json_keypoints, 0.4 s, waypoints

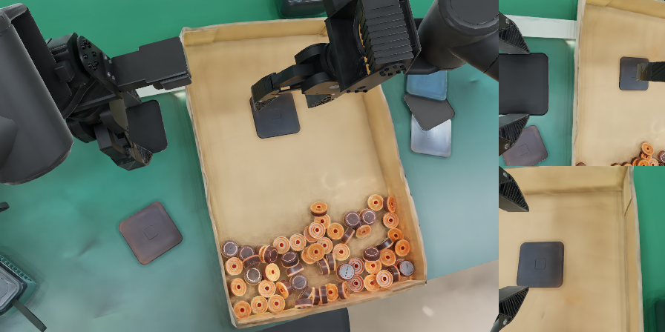R 427 2 72, -1 26 -97, 15 -96 -26, 88. L 369 220 110, 3 -37 -93, -98 -18 4, 74. Camera 146 216 859, 22 -19 -96, -5 -98 18
{"right": {"points": [428.9, -29.2, 187.5, 419.5, 53.0, 85.3, 435.2, -49.8, 57.8]}, "left": {"points": [364.9, 263.7, 221.5, 322.5, 211.2, 111.8, 414.6, 228.5, 108.0]}}

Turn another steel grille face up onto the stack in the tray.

{"right": {"points": [415.1, -99.7, 220.9, 406.6, 18.0, 162.5, 417.1, -65.4, 93.8]}, "left": {"points": [363.4, 236.4, 233.4, 328.7, 144.9, 152.8, 409.6, 154.7, 148.1]}}
